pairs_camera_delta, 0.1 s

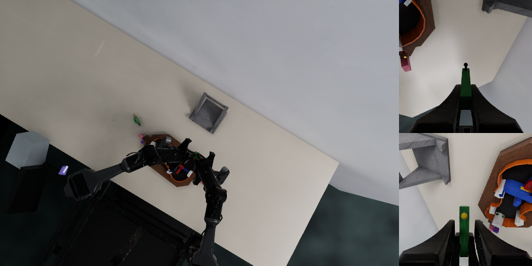R -3 113 1103, -31 -51 80, -45 82 36, 24. L -33 96 1101, 67 5 74, 45 -82 -35, 11. Camera 1314, -1 -8 -100

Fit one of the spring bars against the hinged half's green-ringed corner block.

R: position x=+10 y=+14 z=-20 rotation rx=+0.1 ry=+0.4 rz=-0.1 grip=+1 | L: position x=-2 y=-2 z=-2 rotation rx=+0.5 ry=+0.0 rz=+0.3 grip=-11
